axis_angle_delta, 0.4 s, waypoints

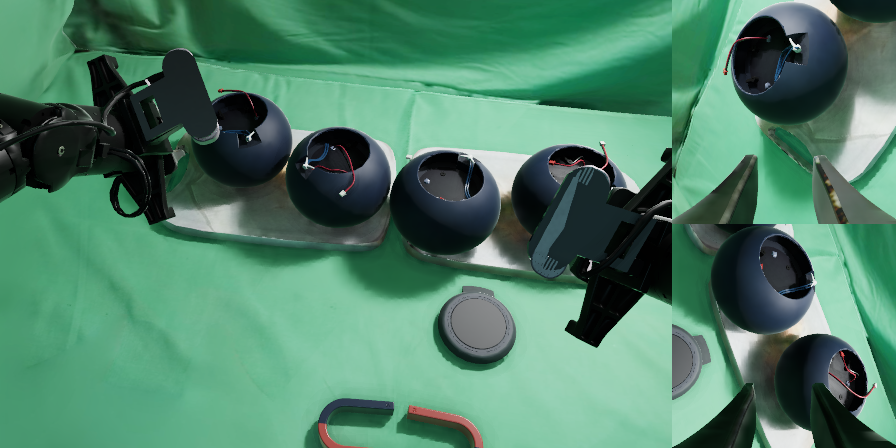R 347 -141 217, 69 30 -66, 72 -32 61, 27. L 407 272 195, 72 -5 -69, -63 -46 -63, 27. Camera 18 17 615, 59 11 -80, 18 -98 0

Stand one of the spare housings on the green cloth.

right position: 9.1 7.9 -4.6; rotation: -0.66 0.03 0.75 30.1; gripper: 2.6
left position: 11.9 -1.7 -3.0; rotation: 0.63 0.31 -0.72 29.6; gripper: 2.6
